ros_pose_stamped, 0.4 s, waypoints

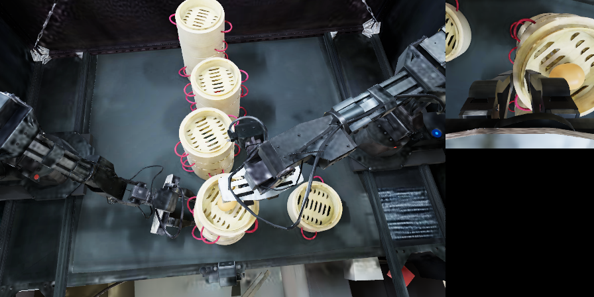R -175 -69 203, -2 6 -100, -16 99 6, 13. L -174 68 27, -26 -82 -50, 95 -30 0, 42. Camera -290 -3 778, 37 -2 -93, -8 -100 -2
right_pose: {position: {x: -0.1748, y: -0.0686, z: 0.2027}, orientation: {x: 0.080, y: -0.996, z: -0.029, w: 0.005}}
right_gripper: {position: 0.0126}
left_pose: {position: {x: -0.1742, y: 0.0680, z: 0.0270}, orientation: {x: 0.698, y: 0.514, z: -0.402, w: 0.294}}
left_gripper: {position: 0.0421}

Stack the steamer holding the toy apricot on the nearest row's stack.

right_pose: {position: {x: -0.1776, y: -0.0642, z: 0.2037}, orientation: {x: 0.084, y: -0.995, z: -0.045, w: 0.012}}
right_gripper: {position: 0.0000}
left_pose: {position: {x: -0.1742, y: 0.0680, z: 0.0269}, orientation: {x: 0.698, y: 0.515, z: -0.402, w: 0.294}}
left_gripper: {position: 0.0000}
